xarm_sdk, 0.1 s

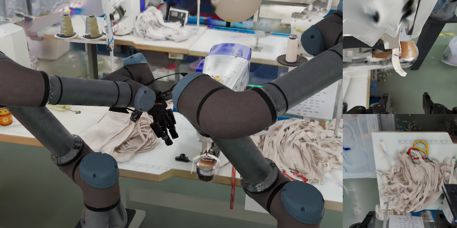R 375 -371 429, 48 -1 -88, 1 100 -1, 88. L 260 141 197, -9 -46 -89, -99 11 5, 52. Camera -1000 -196 945, 86 23 -45, 26 -97 0
right.set_servo_cartesian([374.8, -371.0, 428.9, -179.3, 28.7, 179.9])
right.set_gripper_position(850)
left.set_servo_cartesian([259.9, 140.7, 197.3, 177.0, -27.5, -95.0])
left.set_gripper_position(508)

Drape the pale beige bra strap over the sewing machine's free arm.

left.set_servo_cartesian([260.8, 141.2, 199.5, 177.1, -27.5, -95.2])
left.set_gripper_position(513)
